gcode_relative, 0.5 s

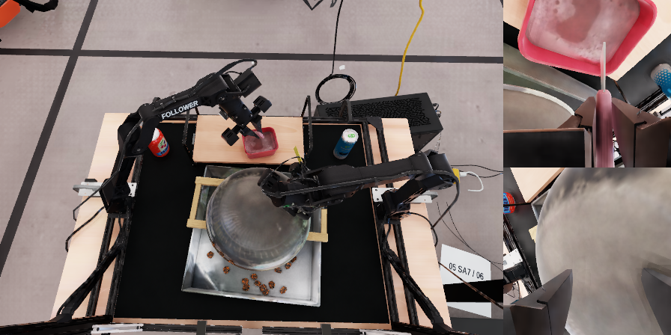R -17 -55 206, 26 51 -82, -35 -74 -57, 50. L 201 -11 176, -15 -51 -85, 66 -69 30, 9. Camera -294 -9 1026, 40 2 -91, 3 -100 -1

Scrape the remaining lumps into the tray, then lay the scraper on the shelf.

T1 G91 G1 X0.0 Y0.6 Z-0.6 A0.0 B0.0 C0.0 S50.1
T2 G91 G1 X-5.5 Y5.1 Z45.4 A-0.8 B-2.1 C0.8 S0.0
